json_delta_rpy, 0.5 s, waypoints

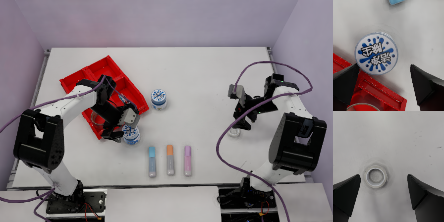R 294 -295 86, 22 65 -73, 95 -30 1, 75. L 252 143 72, -20 -55 -81, -95 32 2, 86. Camera -180 -4 953, 50 -2 -86, -3 -100 1

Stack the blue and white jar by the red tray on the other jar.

{"right": {"position": {"x": -30.4, "y": -40.5, "z": -12.8}, "rotation": {"roll": 2.9, "pitch": 0.2, "yaw": 0.3}}, "left": {"position": {"x": 2.2, "y": -21.4, "z": -28.4}, "rotation": {"roll": -0.4, "pitch": -0.9, "yaw": 0.7}, "grip": 1.00}}
